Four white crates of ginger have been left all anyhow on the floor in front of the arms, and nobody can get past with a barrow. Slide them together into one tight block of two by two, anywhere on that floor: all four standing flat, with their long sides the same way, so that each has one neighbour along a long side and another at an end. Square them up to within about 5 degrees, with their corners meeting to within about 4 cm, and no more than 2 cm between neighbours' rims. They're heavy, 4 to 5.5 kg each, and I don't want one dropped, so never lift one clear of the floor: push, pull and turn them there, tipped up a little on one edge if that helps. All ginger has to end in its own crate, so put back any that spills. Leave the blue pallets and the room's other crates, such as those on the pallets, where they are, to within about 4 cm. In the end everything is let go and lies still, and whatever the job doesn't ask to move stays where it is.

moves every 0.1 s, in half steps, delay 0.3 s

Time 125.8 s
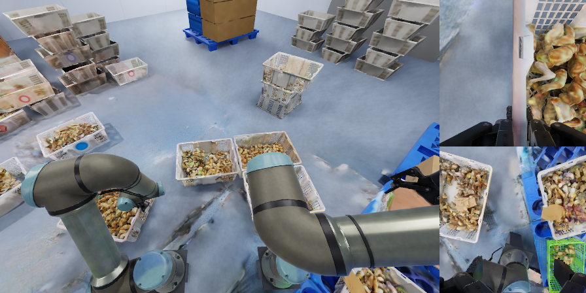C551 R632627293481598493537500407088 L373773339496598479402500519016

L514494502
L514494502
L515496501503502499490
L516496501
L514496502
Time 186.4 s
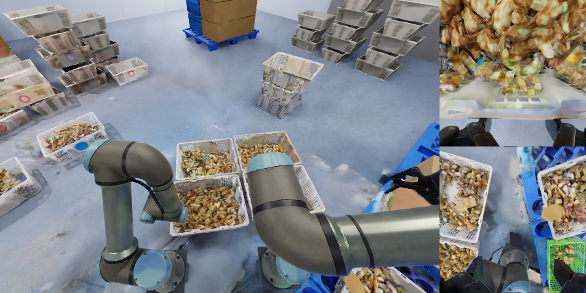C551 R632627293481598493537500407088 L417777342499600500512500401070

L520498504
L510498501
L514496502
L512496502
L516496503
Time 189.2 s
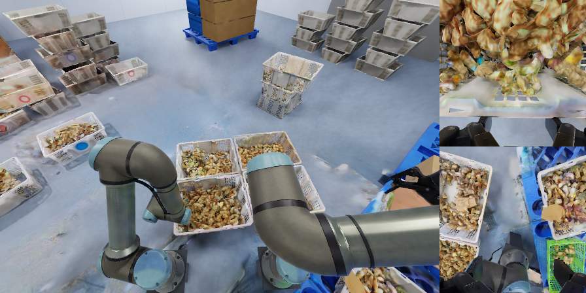C551 R632627293481598493537500407088 L422776343499600500513500401069

hold
hold
hold
hold
hold
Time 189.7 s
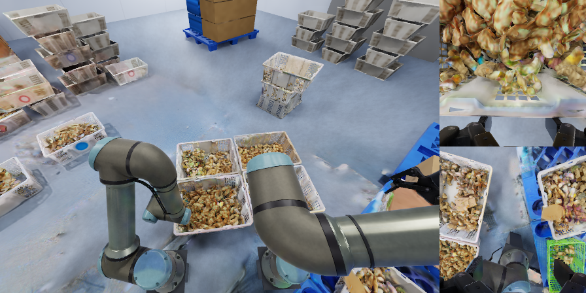C551 R632627293481598493537500407088 L422776343499600500513500401069

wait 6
L497500501
L494500500
L490496499
L485494499
L487476500
L489462501
L495434503
L496418501
L486396498502496501518
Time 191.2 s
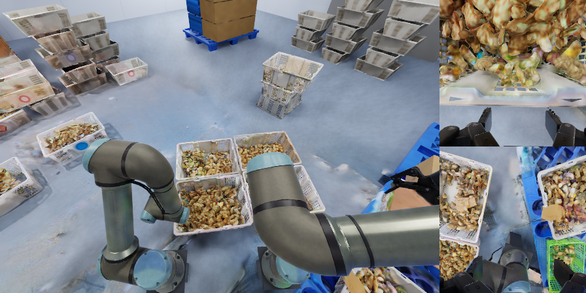C551 R632627293481598493537500407088 L419774342499600500513500401069

L472388495500492500518
L462382494500488500517
L461384496500488500500
L462384494502488501500
L462384494502488501500
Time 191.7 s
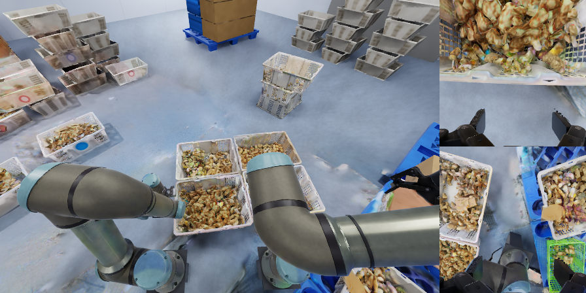C551 R632627293481598493537500407088 L416754341499600499516499401085

L462384494502488501500
L462384494502488501500
L462384494502488501500
L462384494500488500500
L460384493500488500500
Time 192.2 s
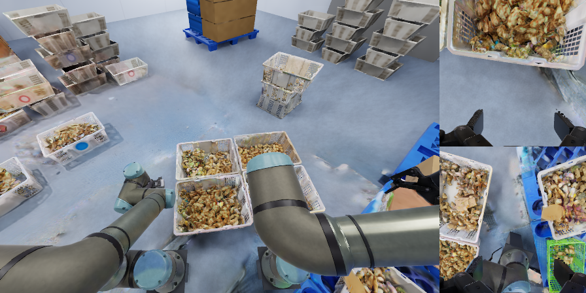C551 R632627293481598493537500407088 L406725339499600499526500404087

L460384493500488500500
L462382494503488499500
L462382494502488501500
L463382492502488501500
L461384491500488500500
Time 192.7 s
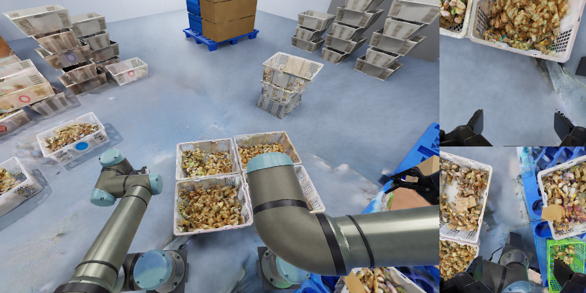C551 R632627293481598493537500407088 L398701337499600499535499406087

L461384491500488500500
L463384492500488500500
L463384492500488500500
L461384491502488501500
L461386491500488500500
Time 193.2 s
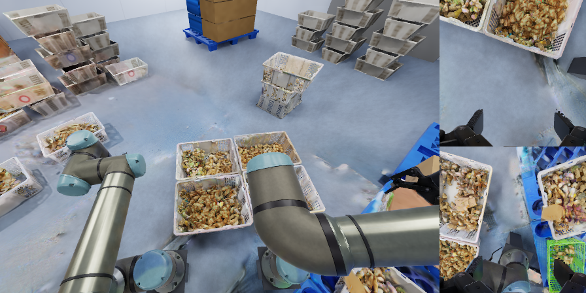C551 R632627293481598493537500407088 L390675335500600499543500410087

L463386492500488500500
L461386491500488500500
L461386491502488501500
L475428494500492500500
L490468499
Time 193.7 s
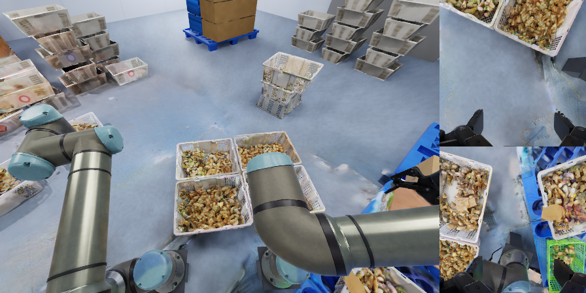C551 R632627293481598493537500407088 L380646333500600499553500415087

hold
hold
hold
hold
hold
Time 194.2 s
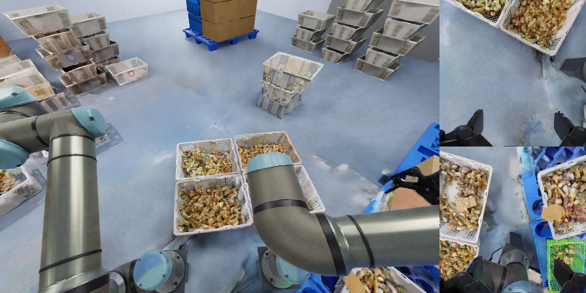C551 R632627293481598493537500407088 L377637332500600499556500417087

hold
hold
hold
hold
hold
